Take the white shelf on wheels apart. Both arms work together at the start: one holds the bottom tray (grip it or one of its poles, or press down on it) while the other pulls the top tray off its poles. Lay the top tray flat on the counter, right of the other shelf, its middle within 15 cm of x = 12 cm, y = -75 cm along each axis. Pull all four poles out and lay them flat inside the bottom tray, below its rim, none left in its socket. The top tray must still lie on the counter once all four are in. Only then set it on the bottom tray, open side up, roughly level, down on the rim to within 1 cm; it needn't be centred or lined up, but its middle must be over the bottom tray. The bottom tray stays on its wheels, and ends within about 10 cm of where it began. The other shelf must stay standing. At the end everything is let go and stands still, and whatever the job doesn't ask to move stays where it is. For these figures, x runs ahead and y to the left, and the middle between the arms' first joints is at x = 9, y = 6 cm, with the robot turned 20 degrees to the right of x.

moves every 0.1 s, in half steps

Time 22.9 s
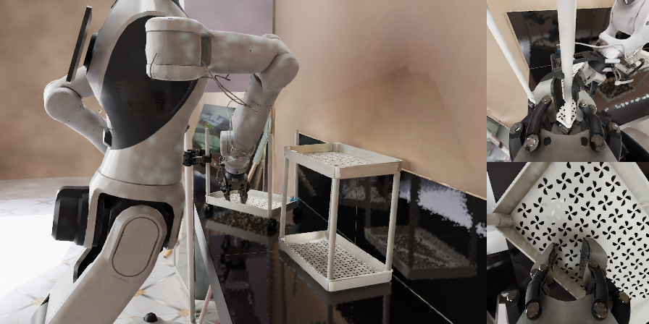C511 R494603607495587550599499511038e519489529 L473565614599501489489499401011e363514581

R498508495 L506484502
R497508490 L506478502
R497508490 L506470500
R497508490 L506464500499500493490
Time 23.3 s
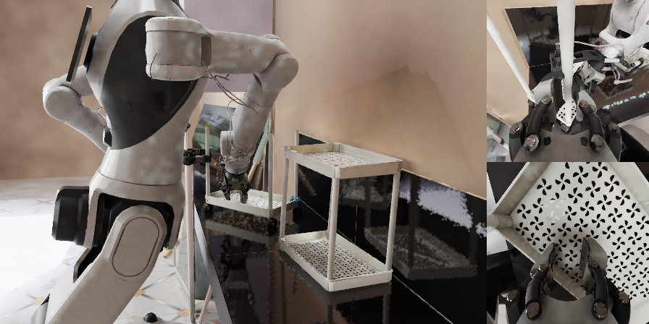C511 R494603608495586550599499511038e519489529 L473565614599505489489499401011e363512581

R498508488 L504452500499500491490
R499510487 L504442500499500491491
R502504490 L506436500500500489491
R502492501 L501454498
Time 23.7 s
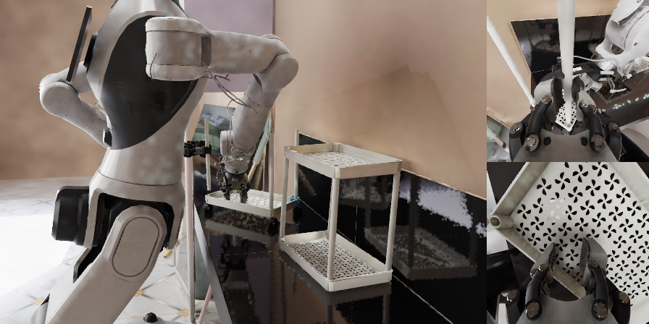C511 R494603607495587549599500511038e519488529 L473557614599502489489499401011e361509579

R502482501 L501472498e491482507
R501470503 L503484499e493490512
R502444494503502499500 L503488497
R506420491 L503488499
